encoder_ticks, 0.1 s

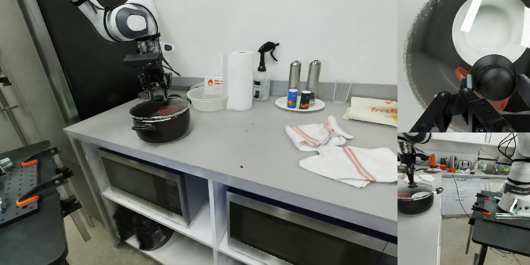R joints -8 25 15 -116 -12 140 -23, 595 78 160, 0 -1 -100, -63 78 -1, 52. Camera 265 -669 390, 50 74 -45, 80 -60 -8
1962,2330,2224,732,1907,3638,1789,52

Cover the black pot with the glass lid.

1963,2341,2223,735,1905,3645,1790,12
